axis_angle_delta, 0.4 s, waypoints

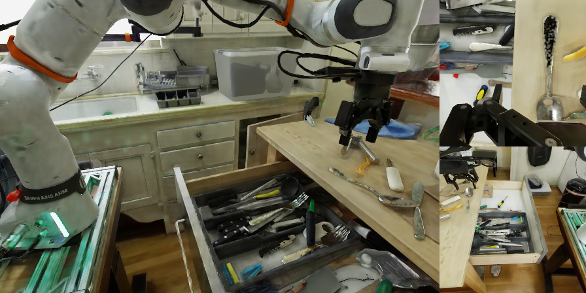R 724 -141 118, -9 -10 -99, 99 10 -10, 89. Camera 269 -535 371, 23 86 -46, 97 -26 -1

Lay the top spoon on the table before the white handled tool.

position: 0.1 0.0 0.0; rotation: -0.63 0.78 0.03 0.1
